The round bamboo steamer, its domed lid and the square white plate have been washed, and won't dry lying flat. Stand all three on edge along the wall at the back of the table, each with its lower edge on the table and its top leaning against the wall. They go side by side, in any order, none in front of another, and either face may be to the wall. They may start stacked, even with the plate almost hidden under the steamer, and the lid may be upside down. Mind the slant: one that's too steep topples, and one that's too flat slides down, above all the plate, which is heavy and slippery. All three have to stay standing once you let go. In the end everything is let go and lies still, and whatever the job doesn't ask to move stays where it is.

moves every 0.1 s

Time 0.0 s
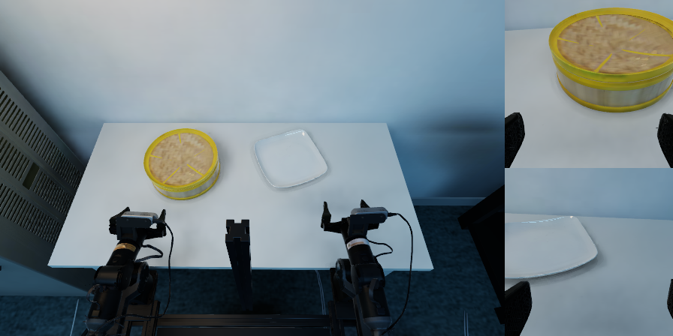C556 R565692349500528596600496501100 L419696347502537593600507495100

R497498501499497498500 L495495501500497500500
R494496502499495496500 L489490503500493500500
R488492504497490492493 L479480505500487499500
R484487506497487489493 L472472507499483499500
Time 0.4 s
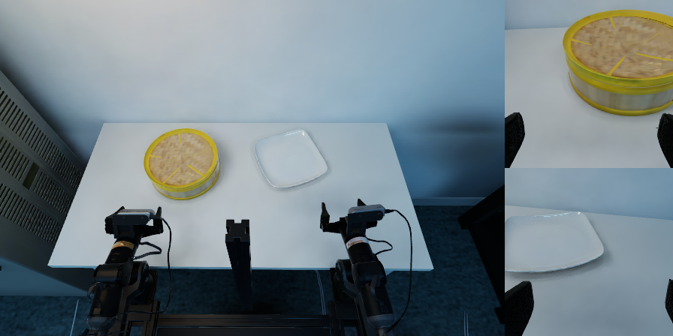C556 R562691349495531595599492508096 L415693347494538592600507504100

R486486506498488490500 L475473506500485499500
R485486507499487489495 L473473507500484499500
R483487507499486488495 L471473507500483499500
R484487507499487489500 L472474507501484499500
